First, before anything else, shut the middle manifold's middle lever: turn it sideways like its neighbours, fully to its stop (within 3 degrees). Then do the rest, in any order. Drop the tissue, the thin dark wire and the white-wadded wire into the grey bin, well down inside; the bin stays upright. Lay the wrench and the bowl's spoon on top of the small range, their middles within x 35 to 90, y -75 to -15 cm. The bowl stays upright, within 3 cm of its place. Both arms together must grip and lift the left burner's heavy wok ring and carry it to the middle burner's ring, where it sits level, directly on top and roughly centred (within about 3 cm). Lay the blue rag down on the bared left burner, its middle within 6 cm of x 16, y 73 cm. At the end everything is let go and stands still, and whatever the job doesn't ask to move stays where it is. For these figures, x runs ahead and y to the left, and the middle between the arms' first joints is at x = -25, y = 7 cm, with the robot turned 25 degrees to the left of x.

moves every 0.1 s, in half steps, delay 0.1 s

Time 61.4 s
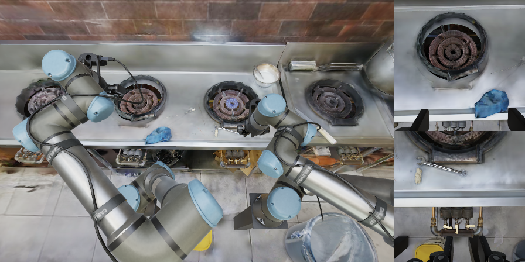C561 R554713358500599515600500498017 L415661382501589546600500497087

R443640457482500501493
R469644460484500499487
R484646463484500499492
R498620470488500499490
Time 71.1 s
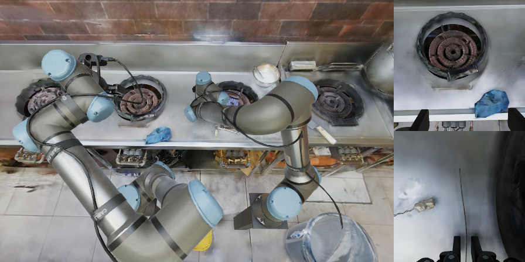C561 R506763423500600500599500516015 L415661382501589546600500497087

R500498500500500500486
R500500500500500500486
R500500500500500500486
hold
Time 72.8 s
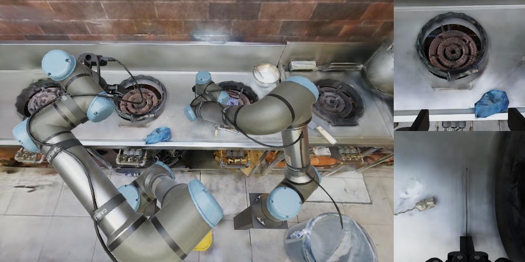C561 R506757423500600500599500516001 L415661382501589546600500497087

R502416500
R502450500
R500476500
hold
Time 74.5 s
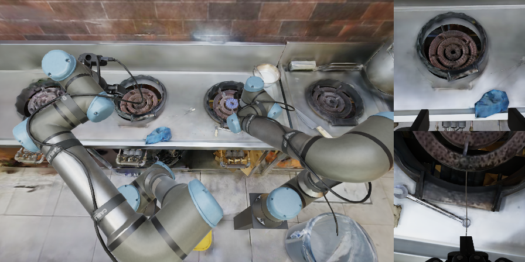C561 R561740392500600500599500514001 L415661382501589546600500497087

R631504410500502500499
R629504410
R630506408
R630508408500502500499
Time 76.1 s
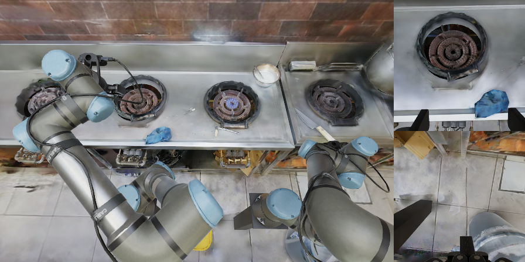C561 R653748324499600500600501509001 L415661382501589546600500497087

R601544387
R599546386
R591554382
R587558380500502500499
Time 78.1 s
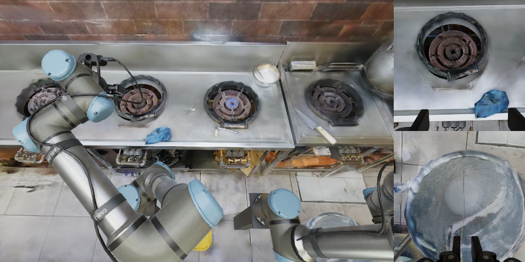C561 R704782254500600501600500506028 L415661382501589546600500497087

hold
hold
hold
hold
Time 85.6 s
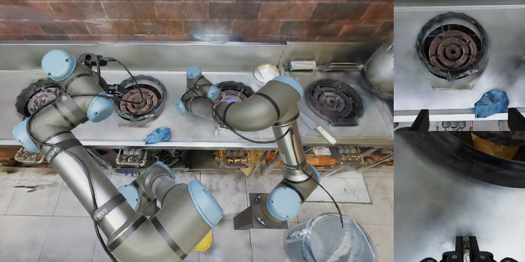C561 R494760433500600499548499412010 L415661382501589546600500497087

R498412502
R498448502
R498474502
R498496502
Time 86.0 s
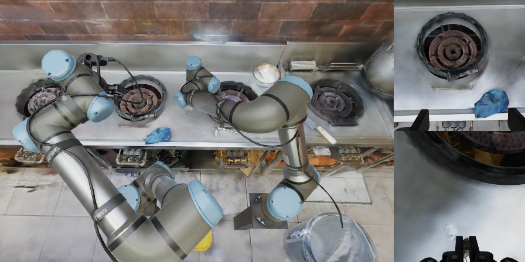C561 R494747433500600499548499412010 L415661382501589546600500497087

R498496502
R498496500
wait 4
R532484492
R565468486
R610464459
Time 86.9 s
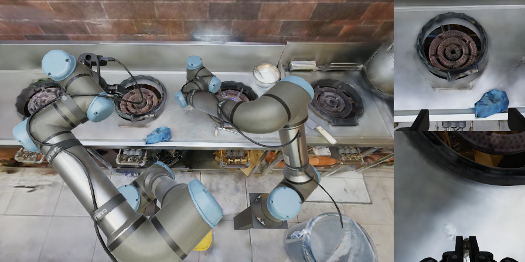C561 R499744432500600499548499412010 L415661382501589546600500497087

R626472438
R637484417
R635488415
R635496409
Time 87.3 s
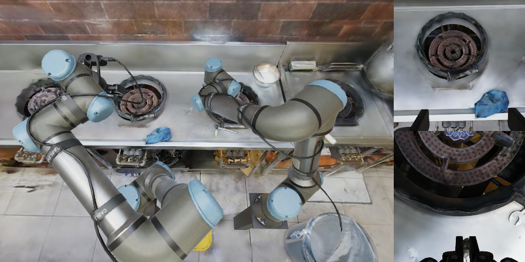C561 R519740421500600499548499412010 L415661382501589546600500497087

R633498409
R633500409
R633498409
R632500407
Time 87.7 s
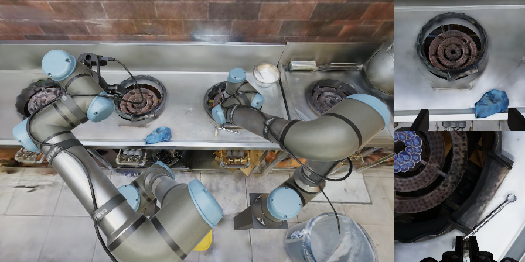C561 R544740405500600499548499412010 L415661382501589546600500497087

R632500407
R632500407
R632500407
R632504405
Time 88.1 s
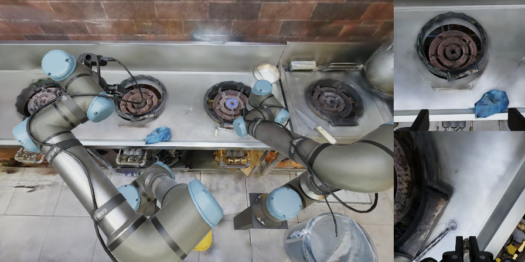C561 R571740386500600499548500412010 L415661382501589546600500497087

R632506405
R632506405
R630506406
R630508404
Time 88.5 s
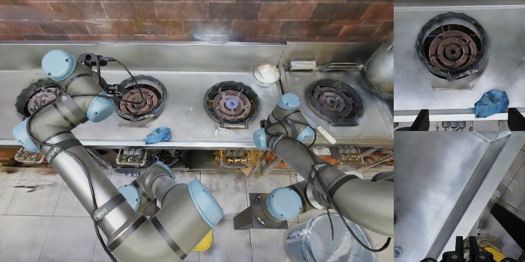C561 R592741371500600500548500412010 L415661382501589546600500497087

R630510404
R630512404
R630514406
R630514404
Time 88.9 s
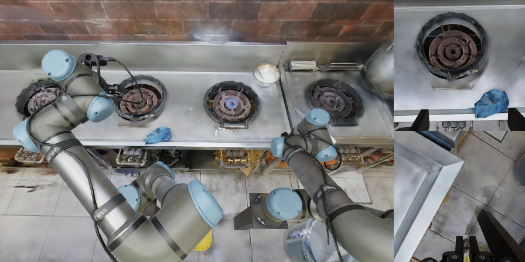C561 R616742353500600500548500412010 L415661382501589546600500497087

R632514403502500500491
R630516404
R630520404
R626526402
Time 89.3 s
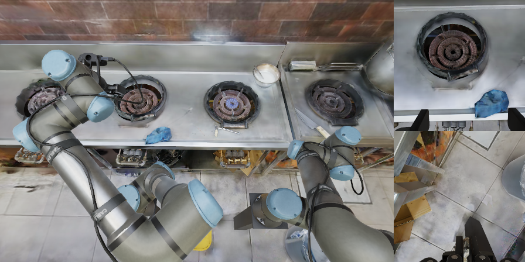C561 R639745336500600501548501412010 L415661382501589546600500497087

R626528404
R624534402
R624538402
R622544400
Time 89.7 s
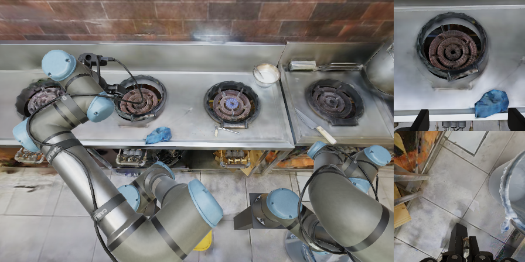C561 R662750318500600501548501412010 L415661382501589546600500497087

R620548400
R618554400
R616558400
R614562399
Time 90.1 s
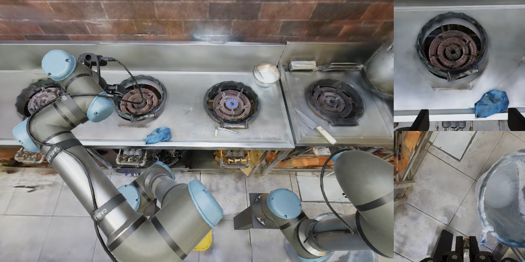C561 R684759300500600501548501412010 L415661382501589546600500497087

R612562399
R612564399
R612564401
R610564401
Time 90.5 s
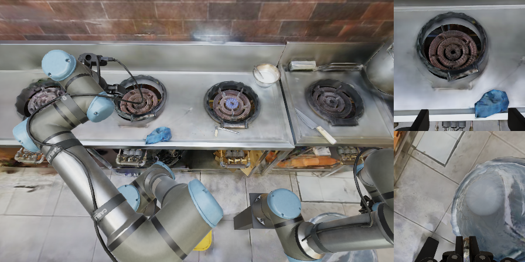C561 R705770282500600501548501412010 L415661382501589546600500497087

R608562401
R587550418
R568540436
R534522468
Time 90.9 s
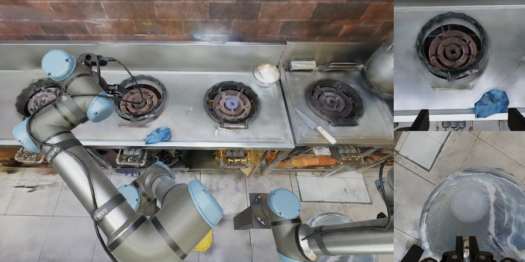C561 R724781265500600501548501412010 L415661382501589546600500497087

R515512485
hold
hold
R498502498500500500521
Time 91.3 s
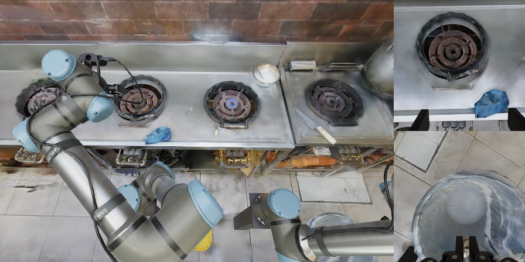C561 R726782263500600501548501412010 L415661382501589546600500497087

R498502500500500500521
R500502500500500500521
R500500500500500500510
hold
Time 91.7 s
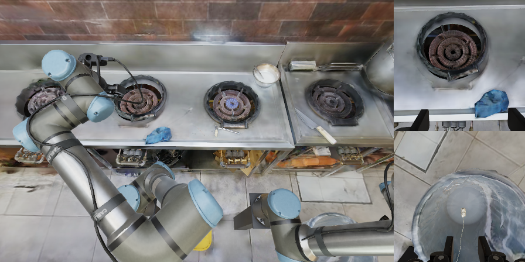C561 R726782263500600501548501412031 L415661382501589546600500497087

hold
hold
hold
hold
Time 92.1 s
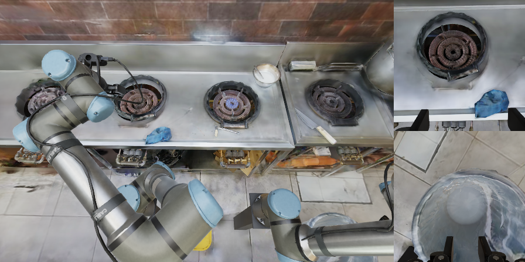C561 R726782263500600501548501412031 L415661382501589546600500497087

hold
R475484522500498500500
R451470545500494500500
R417452575500490500500
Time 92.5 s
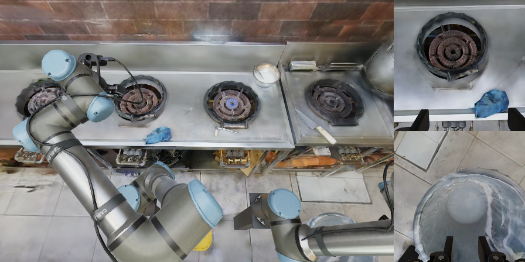C561 R723781265500600501549501413031 L415661382501589546600500497087

R401444588500490500500
R390438599500490500500
R392438599500490500500
R390440599500488500500
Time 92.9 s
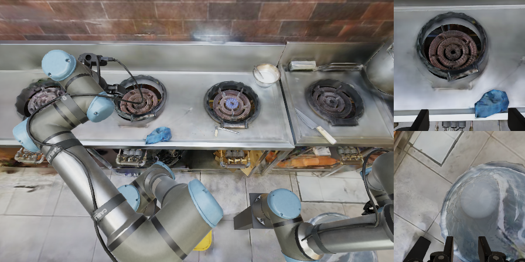C561 R705771281500600500554500416031 L415661382501589546600500497087

R390438599500488500500
R388440599500488500500
R388442599500488500500
R386448597500488500500
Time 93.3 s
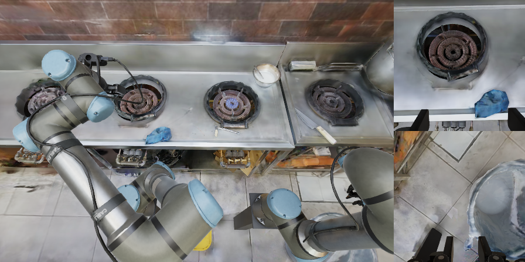C561 R685760299500600500560500420031 L415661382501589546600500497087

R384450600500490500500
R382456598500488500500
R380458598500484500500
R378464596500478500500
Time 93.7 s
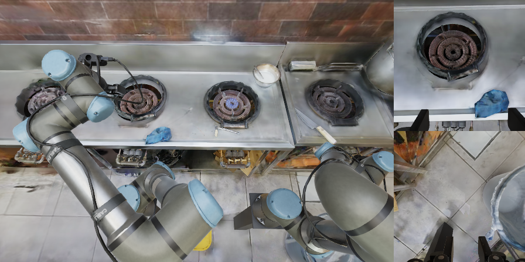C561 R664751317500600500566500425031 L415661382501589546600500497087

R376468598500476500500
R374476596500474500500
R372480596500474500500
R372484594500474500500
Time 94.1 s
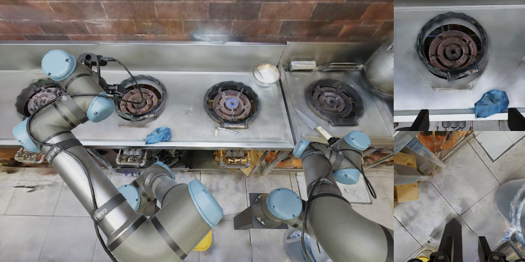C561 R641745335500600500577500436031 L415661382501589546600500497087

R370486594500476500500
R370486592500476500500
R368486593500474500500
R367486589500472500500
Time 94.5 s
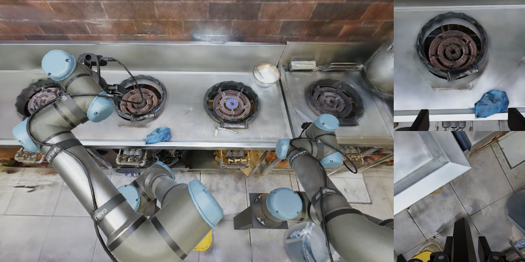C561 R618743352500600500586500449031 L415661382501589546600500497087

R365490585500472500500
R361490583500474500500
R359490579500476500500
R356490573500480500500
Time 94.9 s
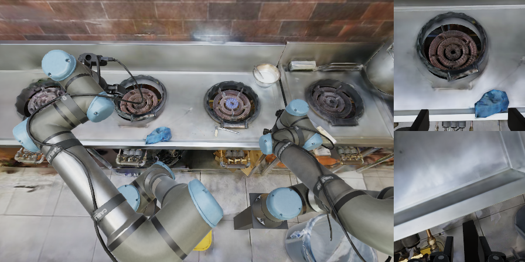C561 R593741367500600500594500465031 L415661382501589546600500497087

R354492567500480500505
R350494562500482500505
R349496558500480500505
R347500552500480500500
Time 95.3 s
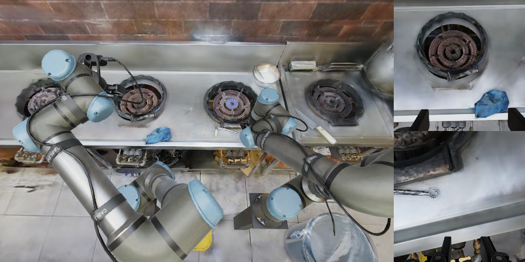C561 R566739379501600500597500477036 L415661382501589546600500497087

R347504552500476500500
R351514550500480500500
R355524549500484500500
R396546533498494500500
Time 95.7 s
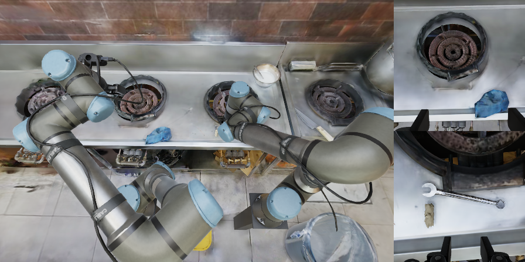C561 R539740388500600501599500490036 L415661382501589546600500497087

R433560520
R476544508
R488520503
hold
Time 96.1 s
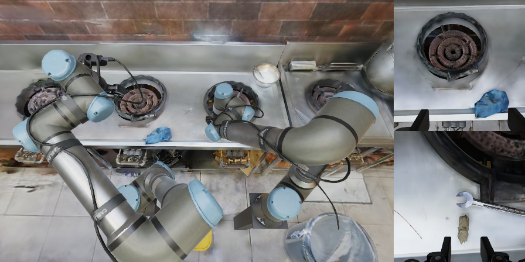C561 R528748392500600500600500492036 L415661382501589546600500497087

hold
R498524500500504502500
R496548500502510502500
R498558498500508500500
R500548500
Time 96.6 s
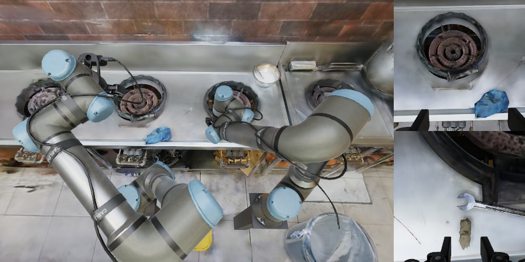C561 R527753392499600500599501488036 L415661382501589546600500497087

R500540500
R500540500
R500526498500500500464
R500512498500500500464
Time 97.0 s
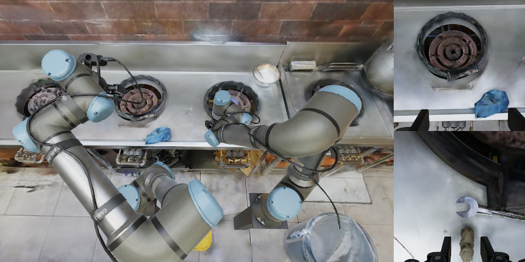C561 R527761392500600500599500488035 L415661382501589546600500497087

R500502500500500500466
R500502500500500500483
R500500500500500500494
R500500500500500500494
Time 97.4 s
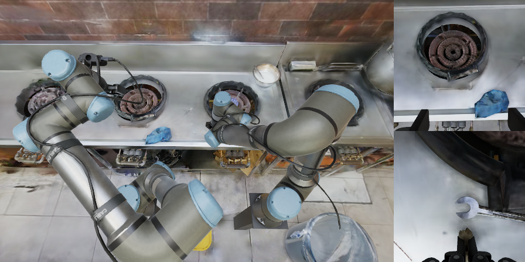C561 R527762392500600500599500488006 L415661382501589546600500497087

R502500500500500500494
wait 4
R500466500
R500432500
R498412502
R498420502
R498452500
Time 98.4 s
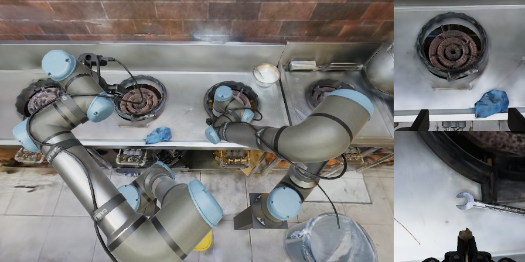C561 R527751392500600500599500488006 L415661382501589546600500497087

R500478500
hold
hold
R530486494
R561470488
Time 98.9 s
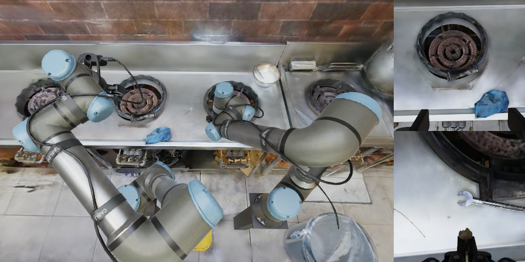C561 R527746392500600500599500488006 L415661382501589546600500497087

R608466471
R630472462
R647484453
R645490451
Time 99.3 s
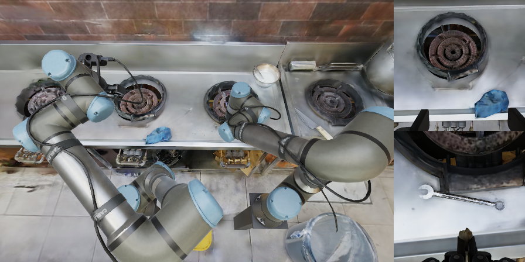C561 R546741387500600500599500488006 L415661382501589546600500497087

R647498447
R645500445
R645502441
R642504437
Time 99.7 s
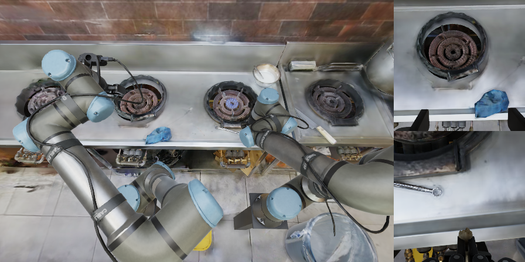C561 R576740376500600500599500488006 L415661382501589546600500497087

R640506429
R636508425
R633510419
R631510418
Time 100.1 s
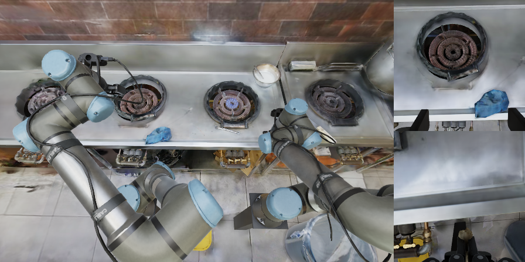C561 R598741364500600500599500488006 L415661382501589546600500497087

R631512414
R629512412
R626514408
R624514408
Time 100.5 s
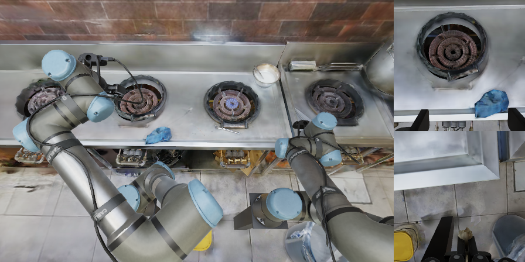C561 R622743349500600500599500488006 L415661382501589546600500497087

R622516406
R622520404
R618524400
R616528400
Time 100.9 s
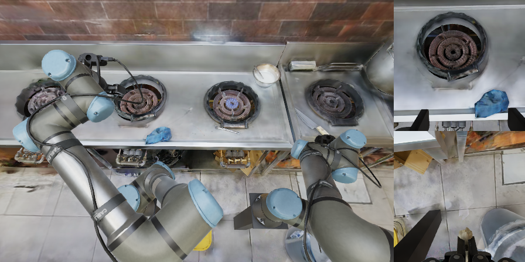C561 R644746331500600500599500488006 L415661382501589546600500497087

R610532397
R607538393
R599544388
R597548386
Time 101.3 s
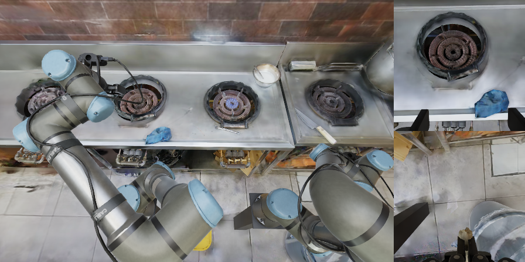C561 R664752312500600500599500488006 L415661382501589546600500497087

R589552384
R587556384
R581560383
R581562381
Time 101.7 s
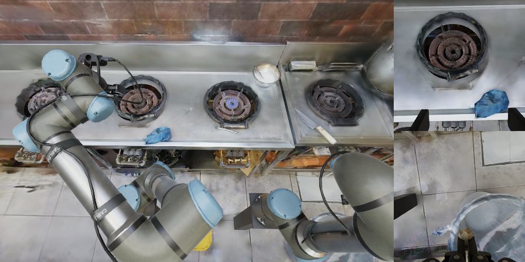C561 R680762291500600500599500488006 L415661382501589546600500497087

R579564381
R579564381
R577562383
R575562383
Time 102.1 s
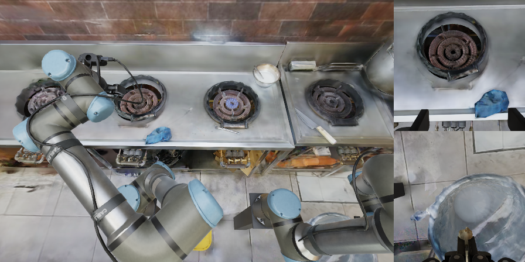C561 R695773270500600500599500488006 L415661382501589546600500497087

R560550406
R547540427
R524520464
R511510483
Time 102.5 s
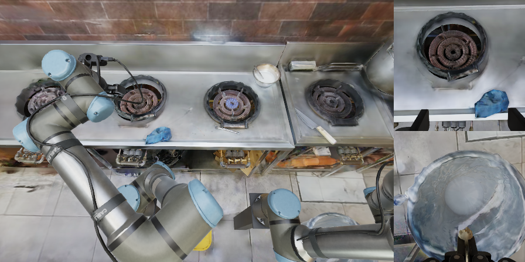C561 R706782252500600500599500488006 L415661382501589546600500497087

hold
hold
R500500500500500500525
R500500500500500500525
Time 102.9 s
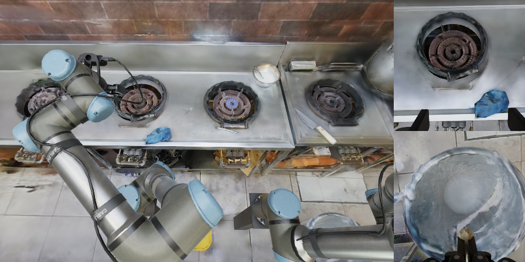C561 R706782252500600500599500488006 L415661382501589546600500497087

R500500500500500500525
R500500500500500500513
hold
hold
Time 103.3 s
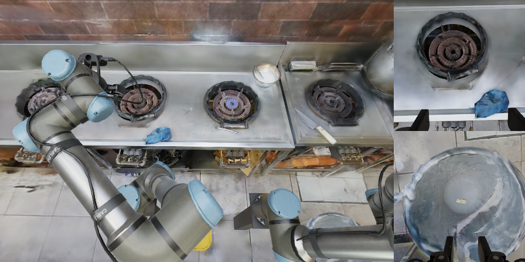C561 R706782252500600500599500488031 L415661382501589546600500497087

hold
hold
hold
hold
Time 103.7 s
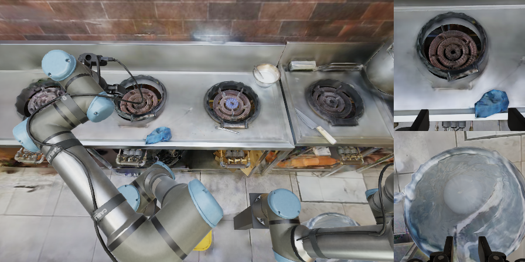C561 R706782252500600500599500488031 L415661382501589546600500497087

hold
R482484527500496500500
R463470556500492500500
R438448596500486500500
R427440611500482500500
R420434623500480500500
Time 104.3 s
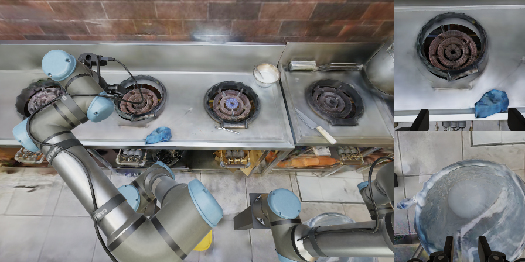C561 R697775267500600500600500495031 L415661382501589546600500497087

R420434623500480500500
R420434623500482500500
R418434623500482500500
R416438624500482500500
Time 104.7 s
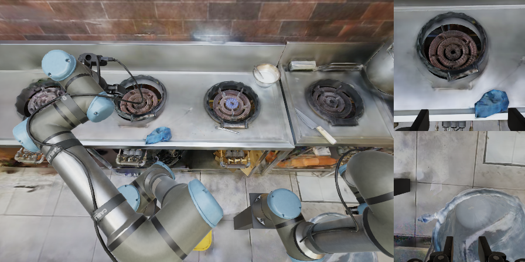C561 R684765286500600500600500506031 L415661382501589546600500497087

R412440622500480500500
R405446618500480500500
R401450616500480500500
R395456615500474500500
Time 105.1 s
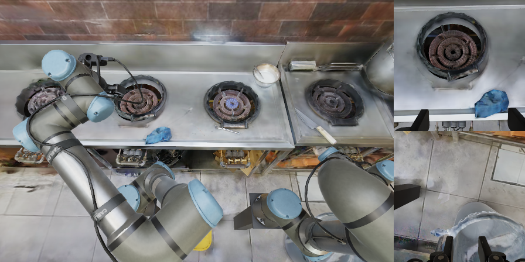C561 R668754308500600500598500518031 L415661382501589546600500497087

R391460613502468500500
R385466607502462500495
R382472604500460500495
R376478600500458500494
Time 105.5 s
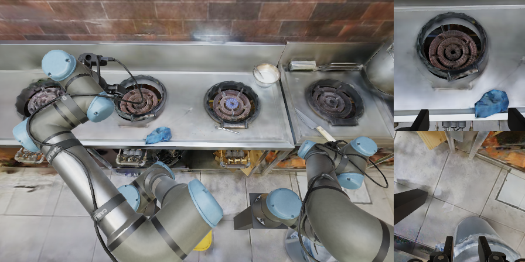C561 R648747329500600500592500538029 L415661382501589546600500497087

R374482598500458500500
R370484594500460500500
R370486592500460500500
R370486594500458500500
